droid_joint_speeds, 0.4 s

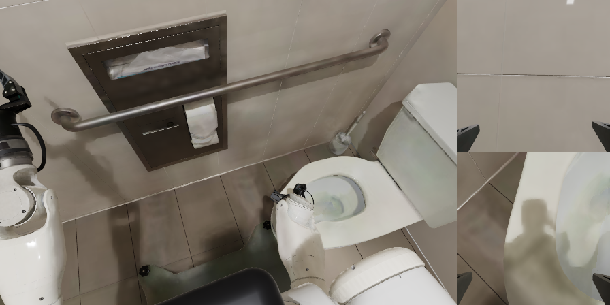R joints -105 -98 110 -88 31 37 -31, 309 -353 -315, 34 -29 -89, -74 -67 -6, 84. L joints 78 -64 -88 -98 -26 -3 11, 646 334 277, 93 11 35, 9 -99 6, 84. Camera 85 -29 691, 45 -16 -88, -33 -94 0

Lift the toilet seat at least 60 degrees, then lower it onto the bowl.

[0.37, 0.22, -0.01, 0.86, -0.04, -0.39, 0.25, 0.00, 0.00, 0.00, 0.00, 0.00, 0.00, 0.00, 0.00, 0.00]
